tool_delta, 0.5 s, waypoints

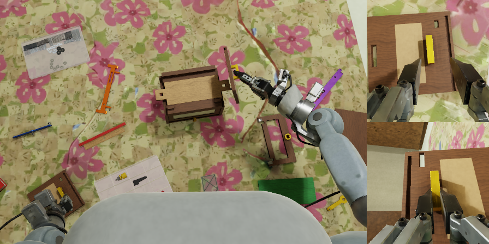R 162 975 410, -79 17 59, 24 97 4, 10. L -388 1120 44, -21 89 41, 86 -4 52, 34. Camera 1200, 0 97 26, 100 0 0

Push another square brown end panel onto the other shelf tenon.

R500500500500500500490 L495493558508499495499
